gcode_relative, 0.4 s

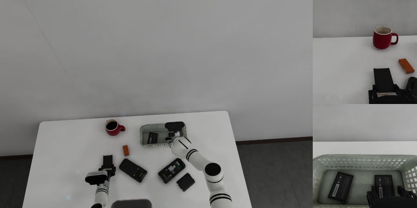R 527 -133 37, 44 2 -90, 5 -100 0, 61. L 366 244 37, 74 5 -67, 8 -100 0, 52. Camera 71 -19 1275, 49 -1 -87, -3 -100 0

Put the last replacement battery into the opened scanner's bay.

T1 G91 G1 X-9.3 Y0.2 Z48.2 A0.1 B-0.2 C0.7 S62.0
T2 G91 G1 X-2.6 Y-2.7 Z21.9 A-1.3 B1.6 C0.8 S41.2
